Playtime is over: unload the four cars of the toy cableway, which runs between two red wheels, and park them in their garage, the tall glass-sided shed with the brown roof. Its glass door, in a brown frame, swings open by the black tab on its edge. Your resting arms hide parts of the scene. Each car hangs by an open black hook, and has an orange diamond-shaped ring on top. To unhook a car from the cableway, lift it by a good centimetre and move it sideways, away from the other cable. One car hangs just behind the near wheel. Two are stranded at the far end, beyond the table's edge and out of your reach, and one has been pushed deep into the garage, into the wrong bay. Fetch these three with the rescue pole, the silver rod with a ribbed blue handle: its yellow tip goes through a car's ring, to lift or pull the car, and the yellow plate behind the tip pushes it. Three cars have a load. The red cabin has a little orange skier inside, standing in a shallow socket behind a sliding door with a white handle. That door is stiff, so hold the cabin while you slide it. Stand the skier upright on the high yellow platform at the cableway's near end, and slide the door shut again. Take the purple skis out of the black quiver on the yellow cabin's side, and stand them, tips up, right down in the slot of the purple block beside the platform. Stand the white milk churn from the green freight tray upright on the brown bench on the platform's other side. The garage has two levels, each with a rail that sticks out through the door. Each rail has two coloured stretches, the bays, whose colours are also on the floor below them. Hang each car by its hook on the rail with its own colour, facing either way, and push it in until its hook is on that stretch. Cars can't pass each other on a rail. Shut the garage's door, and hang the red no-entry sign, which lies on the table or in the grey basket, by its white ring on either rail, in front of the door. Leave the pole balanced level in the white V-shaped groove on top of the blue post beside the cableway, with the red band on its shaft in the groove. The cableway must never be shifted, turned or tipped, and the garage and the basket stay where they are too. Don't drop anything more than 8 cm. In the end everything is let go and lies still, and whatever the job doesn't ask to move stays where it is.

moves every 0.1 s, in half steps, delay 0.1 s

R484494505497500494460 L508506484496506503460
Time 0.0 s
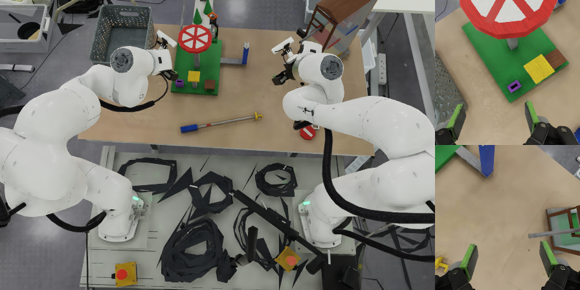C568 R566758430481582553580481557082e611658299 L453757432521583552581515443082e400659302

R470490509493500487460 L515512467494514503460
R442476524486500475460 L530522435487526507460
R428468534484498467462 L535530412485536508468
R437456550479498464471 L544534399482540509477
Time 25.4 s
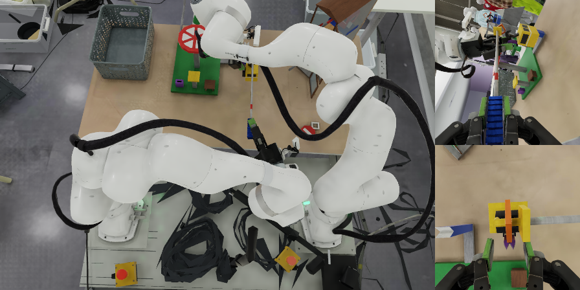C568 R526753434544590499493502400041e588680360 L531739367469505595526596504021e453674312

R506514501
R502506501500500500460
R499502497501500498460
R498500499501500498463
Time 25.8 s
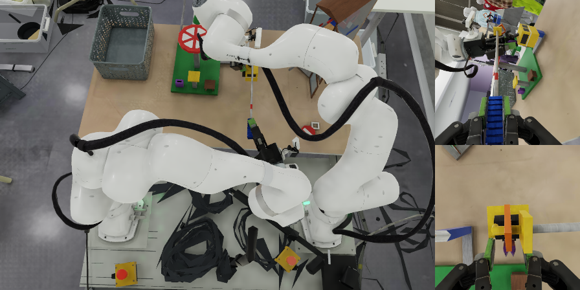C568 R528755434544590499494502400033e588680360 L531739367469505595526596504021e453674312

R500500500501500498472
R502500501500500500481
R500500500500500500484
R500500500500500500484
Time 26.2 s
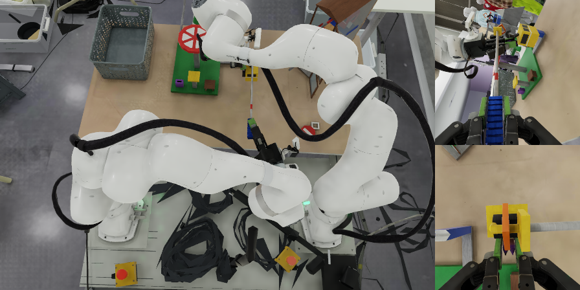C568 R527755434544590499494502400016e588680359 L531739367469505595526596504021e453674312

R500500500500500500484
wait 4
R500492500
R498486499
R497470501
R496460500e488492484
R496454500e484492483
R493456496
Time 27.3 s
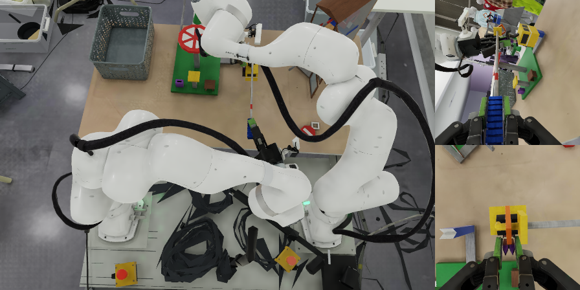C568 R527749434544590499494502400016e587679359 L531739367469505595526596504021e453674312

R480464499
R470470502
R465480502
R473486504
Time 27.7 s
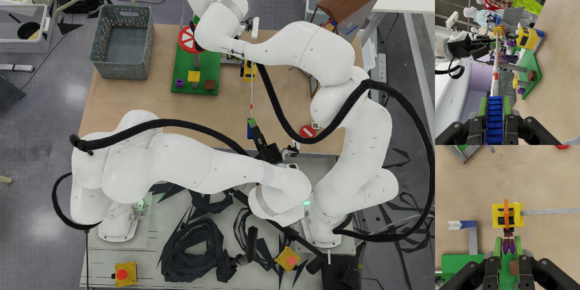C568 R523742434544590499494502400016e583681358 L531739367469505595526596504021e453674312

R486492504
R496496503
hold
hold
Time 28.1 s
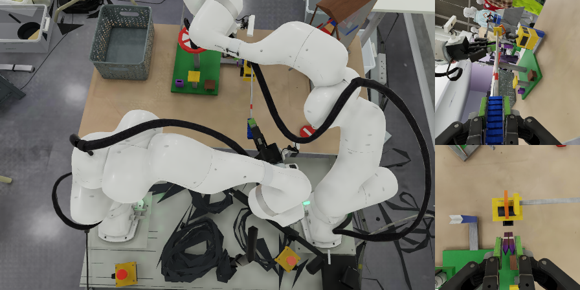C568 R520741434544590499493502400016e579683359 L531739367469505595526596504021e453674312

hold
R485494499499490502490 L495504504500506500490
R470488497498482504490 L491508509500508500490
R440476498497468505490 L483514516500516500490
R424472498494458506490 L478516520498522499490
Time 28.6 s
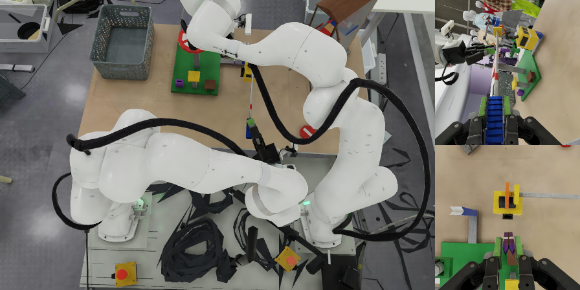C568 R516739434542591502504500400016e578684359 L530741368472505596526596502021e451672313

R419478500494452506490 L471522525498532499490
R421482499494452506490 L464522529500536500490
R427492505494452506490 L462528537500542500490
R429500505497452505490 L461532538498544499490
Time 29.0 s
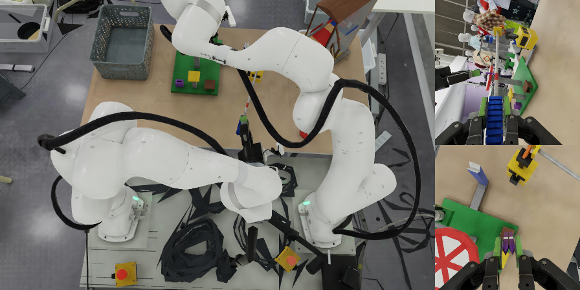C568 R499735433536593512538497408016e570688358 L525745373494506600526597496021e438665313

R433510507499452506490 L463530544498548499490
R434510506498452508490 L467524546500548500490
R439516504496452507490 L474522545500542500490
R438524506497452505490 L478522542500538500490
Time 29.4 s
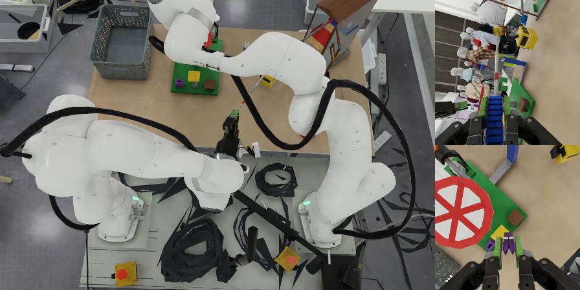C568 R485736434525594521569498427016e567690358 L518751381526506596523597488021e420659313

R442538503498452504490 L486516535501530498490
R444544502498452504490e504500502 L486514531501526498490
R449558502498452504490e509498505 L492508523501516498490
R453566500496452503490 L496506516499512497490
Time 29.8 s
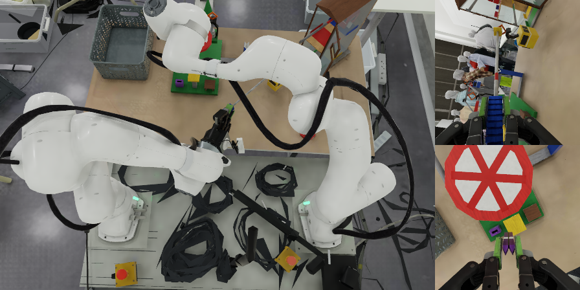C568 R473744434514595527590499457016e567692359 L515754388545505589520597485021e413658314

R456572497497454501490 L496502507
R457574500496458503490
R468574501499470502490
R481570501499480502490
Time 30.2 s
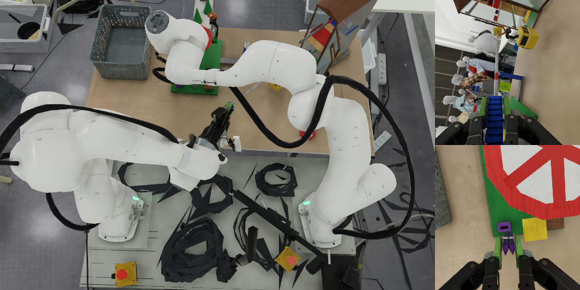C568 R464759434505596528599499487016e568694362 L515755390548504587521596484021e412658315

R491550500500490500490
R496534498
R498512499
hold
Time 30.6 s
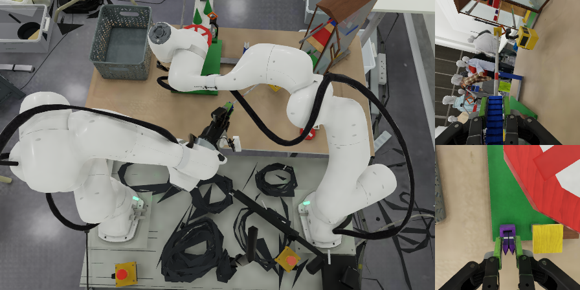C568 R463769434503596528600498494016e568696364 L515755390548505587521596483021e411658315

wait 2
R499502502
R499504502
R499508502
R500514500
R500518500
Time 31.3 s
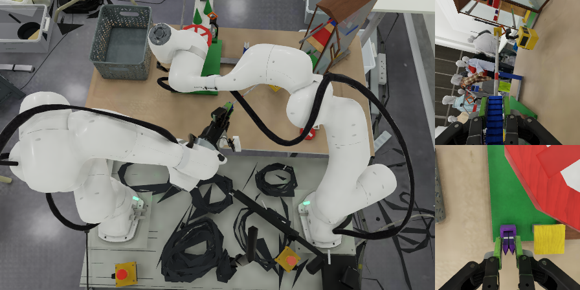C568 R463770434503596528600499494016e568697364 L515755390548505587521596483021e411658315

R500520500
R500520500
R500520500
R500516500
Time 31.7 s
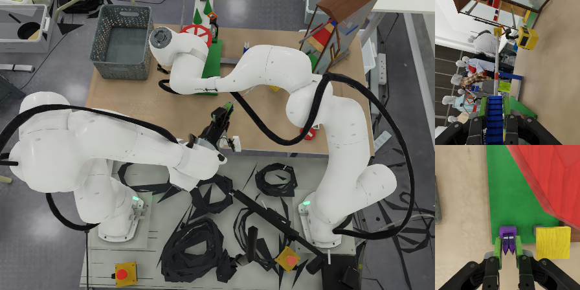C568 R463774434503596528600499494016e568697365 L515755390548505587521596483021e411658315

R500512500
R500506500
hold
hold
